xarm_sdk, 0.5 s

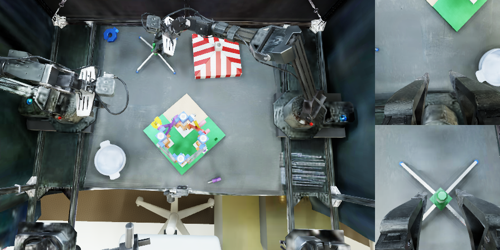R 268 131 80, 0 71 -71, 100 -1 -1, 37. L -10 257 216, 0 -34 -94, -100 0 0, 28. Camera -218 -22 935, 18 1 -98, 3 -100 0
right.set_servo_cartesian([268.3, 130.9, 79.8, -179.4, -44.8, 89.1])
right.set_gripper_position(521)
left.set_servo_cartesian([-10.2, 256.6, 216.1, 179.9, -20.1, -89.8])
left.set_gripper_position(393)

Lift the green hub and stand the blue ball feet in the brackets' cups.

right.set_servo_cartesian([268.8, 131.4, 79.3, -179.4, -44.9, 89.2])
right.set_gripper_position(0)
left.set_servo_cartesian([-10.3, 256.7, 216.0, 179.9, -20.1, -89.8])
left.set_gripper_position(400)
